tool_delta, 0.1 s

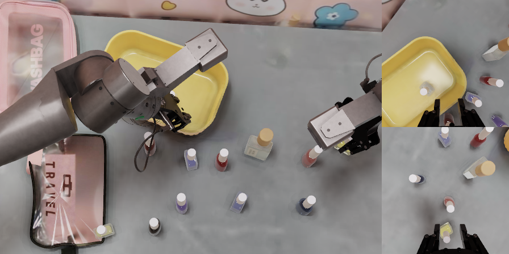R 255 846 245, -24 96 -13, -46 0 89, 33. L -21 846 295, 34 92 22, 55 -1 -83, 29. Camera 966, 0 95 30, 100 0 0

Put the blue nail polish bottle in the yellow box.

R487500495496505511501 L496517497505502491501
